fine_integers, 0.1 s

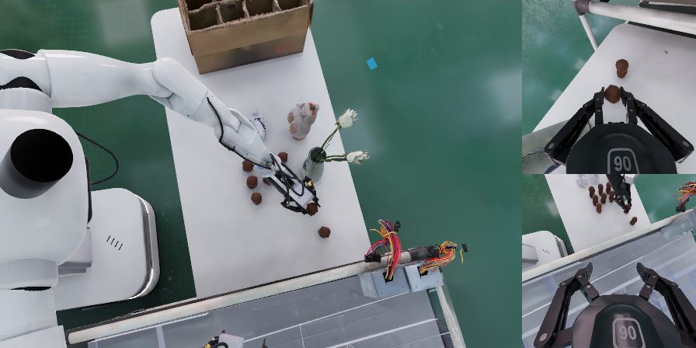R 342 -353 339, 27 44 -85, 94 -32 13, 95. L 601 -41 68, 52 -49 -70, -78 -60 -17, 35. Camera 404 -215 1333, 4 24 -97, 99 -15 0
34196,-35258,33864,-22842,-16934,-7363,9492,60116,-4086,6782,24040,-12962,11049,3498

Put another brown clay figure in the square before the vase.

34192,-35254,33865,-22844,-16932,-7356,9449,58911,-2565,7433,23649,-13620,10376,0
